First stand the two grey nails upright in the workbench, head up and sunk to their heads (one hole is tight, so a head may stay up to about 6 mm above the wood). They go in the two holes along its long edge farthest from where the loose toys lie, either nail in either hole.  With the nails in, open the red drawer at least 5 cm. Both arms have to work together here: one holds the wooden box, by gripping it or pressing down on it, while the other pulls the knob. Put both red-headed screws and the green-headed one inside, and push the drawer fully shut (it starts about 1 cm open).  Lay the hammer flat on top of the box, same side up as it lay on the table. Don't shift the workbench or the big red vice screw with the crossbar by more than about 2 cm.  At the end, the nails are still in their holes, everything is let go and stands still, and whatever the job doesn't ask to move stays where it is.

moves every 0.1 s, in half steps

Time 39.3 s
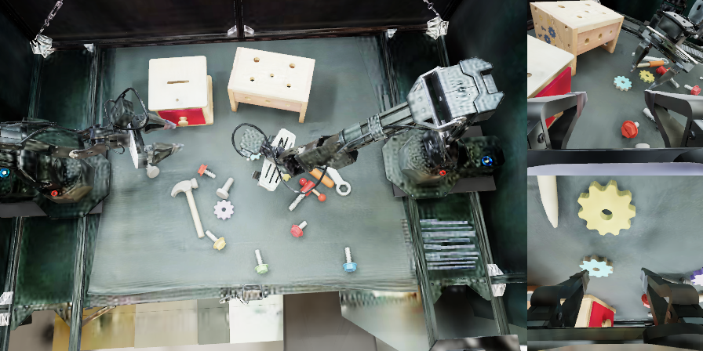C574 R497746334452584526462507408064 L451719342590534526464528589064

R503478492500496498500 L497496508503502510500
R503456482502492496500 L493494515506504521500
R494446473505478492500 L494482526510506527500
R481448464505468490500 L494476530514508529500
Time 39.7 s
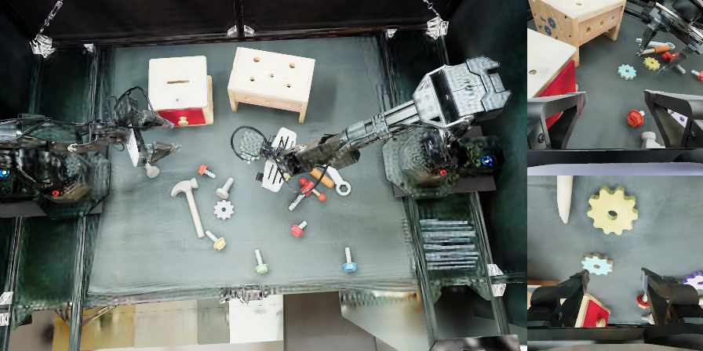C574 R499742332456586525471513405064 L449720343586546523464522591064

R475460460505464490500 L496474530514510531494
R471466460505464490500 L496474530512512533494
R469474460505462488494 L496472532507512535494
R469482458505462486494 L496472530501512534500
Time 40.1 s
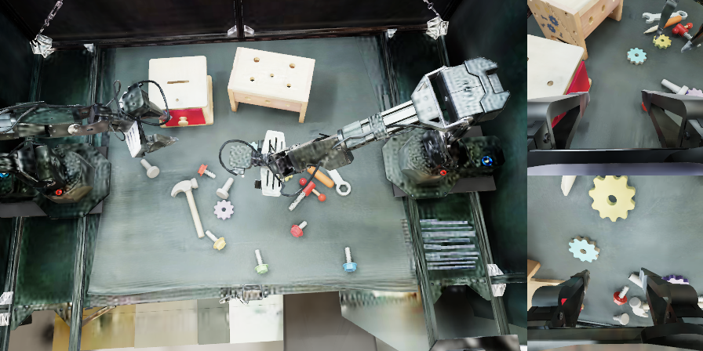C574 R496739327460589519496519402060 L448718346575563519470507595058

R471486460507462486495 L496474528501512536500
R471486460507462486500 L494476526501516536500
R469484458505462486500 L494478526501518536500
R469482460505462486500 L494478528499516536500
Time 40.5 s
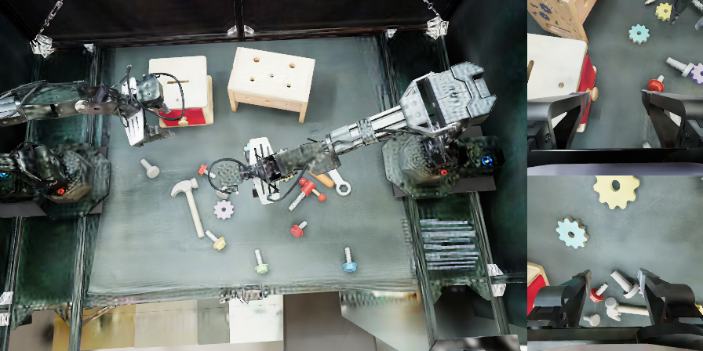C574 R493738321466593515522524405057 L447717349560579511479502598057

R469484460507462486500 L494476528497516536495
R471484460507462486500 L494476528495518536495
R471484458507462485495 L494474528493520534495
R471482458505462486495 L494476526493520534500
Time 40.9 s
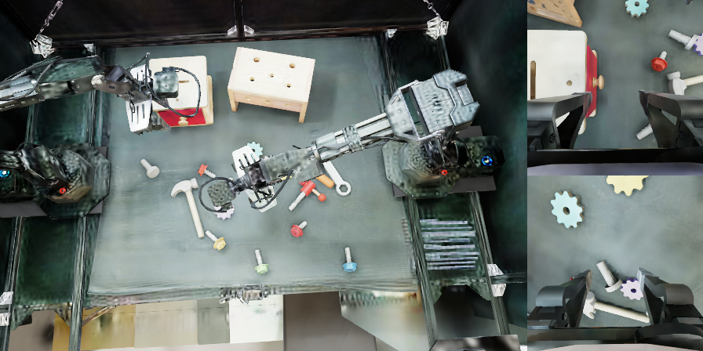C574 R489738316473595513546525415055 L445716352540592501492503600052

R473484460505462486495 L498478520496512520500
R471482460505460486500 L501480514499504508500
R471482458507460486500 L503482510
R471482458507462486500 L503484508
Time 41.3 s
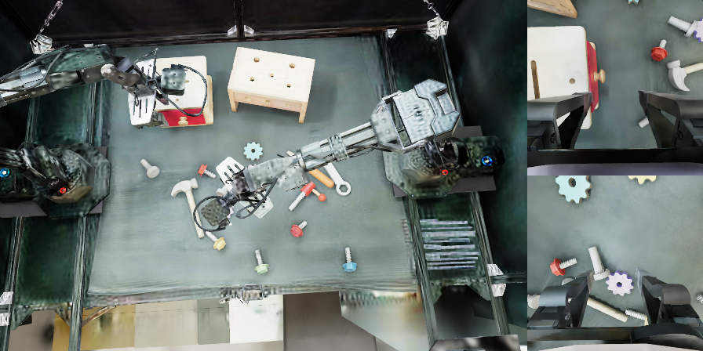C574 R486737310481597513568522430051 L445715353532595497496504600051

R478484468503474492500 L503484508
R480482470502478494500 L505484508
R480480472502476494500 L505484508
R480482470502476494500 L505484508
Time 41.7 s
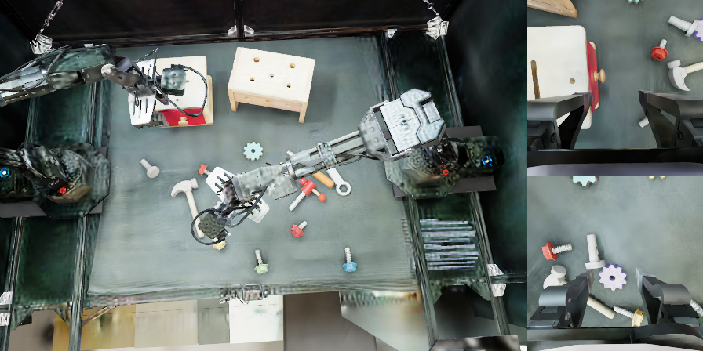C574 R484737307486598514579519442051 L444715353532595497496504600051

R486482475500484496500 L505482508502498494500
R486482477500486498495 L503482508502498494500
R483482481500484498495 L503484510
R482482477502482496500 L505484508
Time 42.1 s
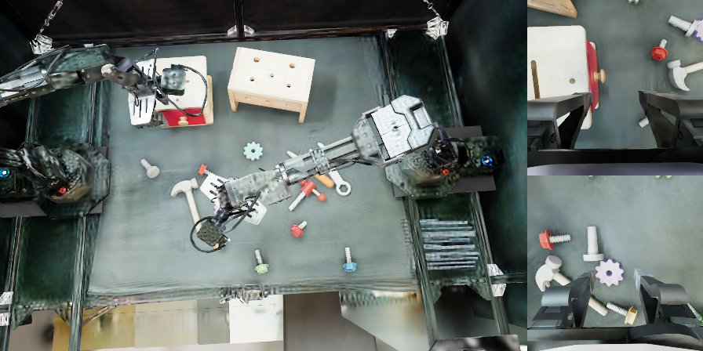C574 R482737305490598515585516449047 L445715353532595497496504600051

R484482475502480496500 L505482508502498494500
R486482477500484498500 L503484508
R487482483500490502500 L503484508
R491482487498496504500 L505482508502498494500
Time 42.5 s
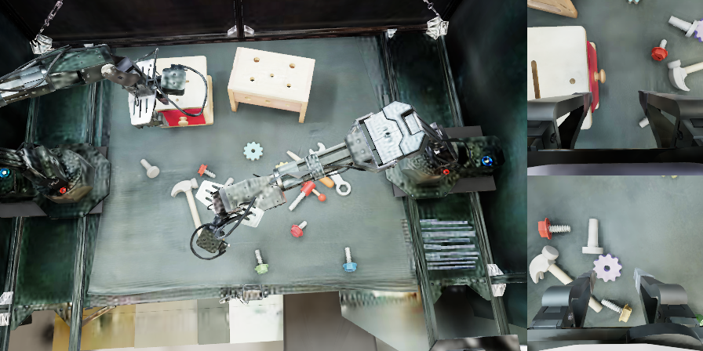C574 R481737303492598516589514456047 L445715353532595497496504600051

R491482491498498506500 L503484508
R491482491498498506500 L503484508
R491482489498498506500 L503484508
R493482491 L503484508
R493482491 L503484508
R493482491 L505482508502498494500
R493482491 L503484508
R493482491 L503484508
R493482491 L503484508
R493482491 L503484508
R493482489 L504484506
R479486510500496502500 L503482508
R468492526502494500500 L504484506
R465500537504496498500 L505482508502498494500
